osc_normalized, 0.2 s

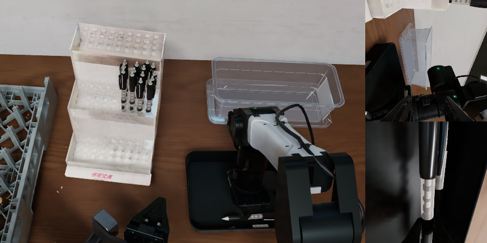R 306 -224 37, -37 -3 -93, -93 -7 37, 9. L 271 -42 168, 93 -33 -18, 19 0 98, 28. Camera 2 -7 879, 53 -10 -84, -4 -100 9

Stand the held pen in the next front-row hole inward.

[0.000, 0.000, 0.000, 0.003, -0.001, 0.000, 1.00, 0.000, 0.000, 0.000, 0.000, 0.000, 0.000, 0.42]
